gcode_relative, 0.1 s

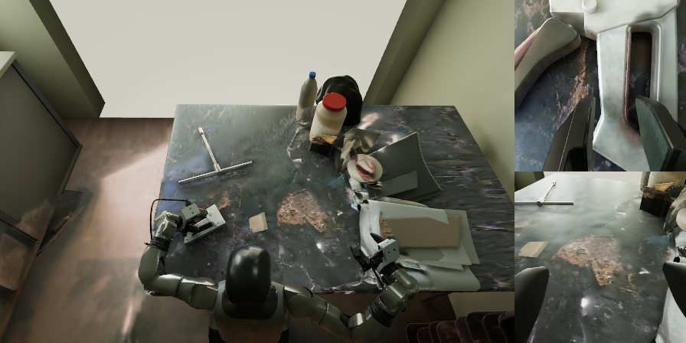R 163 -346 231, 85 46 -26, 47 -88 -3, 82. L 286 229 29, 26 -46 -85, -85 -52 3, 29. Camera -165 3 1080, 57 -1 -82, 2 -100 3

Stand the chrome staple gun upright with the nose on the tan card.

T2 G91 G1 X1.1 Y-1.4 Z-2.7 A0.0 B0.0 C0.0 S27.4
